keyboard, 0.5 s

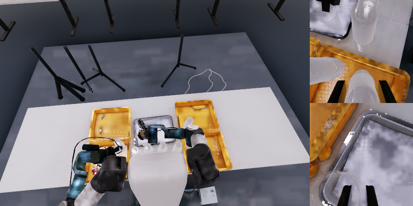R -121 1236 468, -34 88 33, 82 10 56, 20. L -286 1139 270, 50 84 21, 39 0 -92, 46. Camera 1334, -2 85 52, 100 2 0

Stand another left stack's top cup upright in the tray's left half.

R> r21 s1 L> r21 x3
